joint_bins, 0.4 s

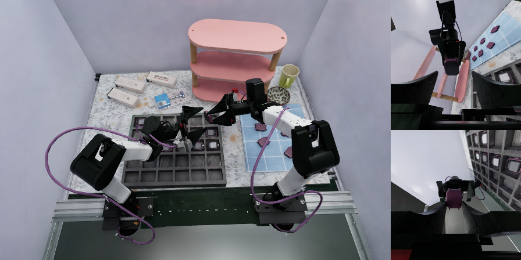R joints 17 92 57 0 -68 81, 284 -42 229, 4 97 -23, -41 -19 -89, 40. L joints -33 90 30 69 49 56, 276 -7 218, 13 -99 11, -43 -16 -89, 91. Camera -197 9 938, 51 1 -86, -2 -100 -3

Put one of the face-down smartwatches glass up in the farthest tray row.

128 128 128 128 128 128 81 128 128 128 128 127 129 255
